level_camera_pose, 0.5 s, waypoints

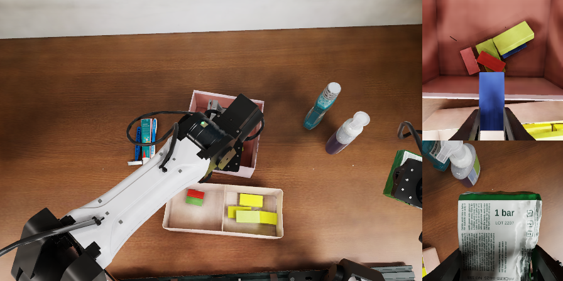R 349 519 134, 18 89 43, 92 0 -39, 49. L 8 649 224, 4 96 27, 99 1 -16, 18. Camera 794, -1 93 37, 100 1 0
R587630283518589543592500461049 L502662306504596527599501484018

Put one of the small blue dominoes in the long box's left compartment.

R587630283518589543592500461036 L493666287514598517574502432003
